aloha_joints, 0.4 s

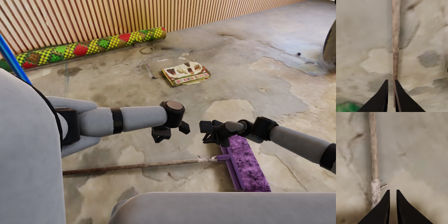R joints -17 51 -42 -105 -7 11 -47, 467 -102 165, 13 56 -82, 98 2 17, 8. L joints -44 25 -74 -95 -38 68 -82, 453 101 191, -8 22 -97, -100 -6 7, 8. Torso joints 38. Base. Camera 64 60 758, 70 0 -72, 0 -100 0
[-0.773, 0.433, -1.283, -1.658, -0.661, 1.188, -1.434, 0.09, -0.298, 0.892, -0.737, -1.832, -0.130, 0.185, -0.821, 0.09, 0.038, 0.000, 0.000, 0.000]

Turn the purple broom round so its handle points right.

[-0.646, 0.491, -1.148, -1.606, -0.599, 1.004, -1.365, 0.75, -0.340, 0.759, -0.807, -1.739, -0.211, 0.321, -0.931, 0.75, 0.038, 0.000, 0.000, 0.000]
